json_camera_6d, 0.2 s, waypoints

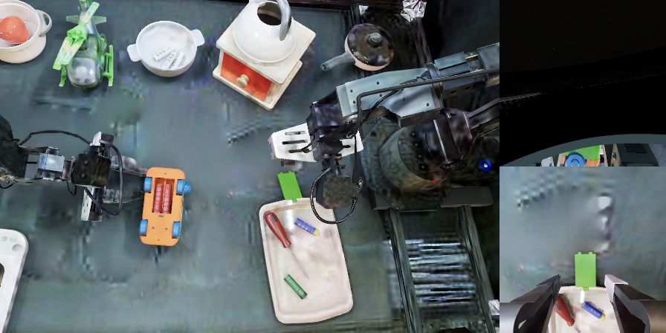R 88 -14 696, -21 34 92, 96 -8 26, 48. L -188 34 709, 83 18 53, 8 -98 20, 22. Camera 713, 17 -34 -92
{"right": {"position": [0.088, -0.014, 0.696], "rotation": [-0.161, -0.937, 0.310, 0.963, -0.081, 0.255], "gripper": 0.048}, "left": {"position": [-0.188, 0.034, 0.709], "rotation": [-0.551, 0.127, 0.825, 0.077, -0.976, 0.203], "gripper": 0.022}}

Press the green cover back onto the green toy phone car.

{"right": {"position": [0.093, -0.011, 0.706], "rotation": [-0.160, -0.935, 0.316, 0.971, -0.092, 0.220], "gripper": 0.048}, "left": {"position": [-0.188, 0.033, 0.709], "rotation": [-0.558, 0.129, 0.820, 0.074, -0.976, 0.204], "gripper": 0.000}}
